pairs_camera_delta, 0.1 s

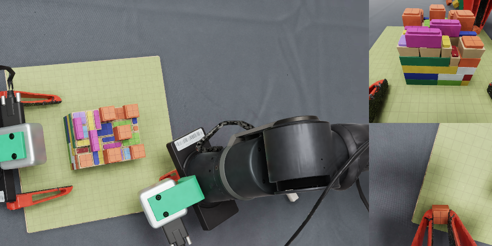R -14 77 736, -56 19 81, -40 -91 -6, 14. L -153 26 692, 72 -6 69, 14 99 -6, 98. Camera 704, 39 -11 -91

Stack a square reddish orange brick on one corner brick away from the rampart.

R: position x=+1 y=-1 z=-3 grip=-14 | L: position x=-4 y=+3 z=+5 rotation rx=-0.1 ry=-0.7 rz=-0.4
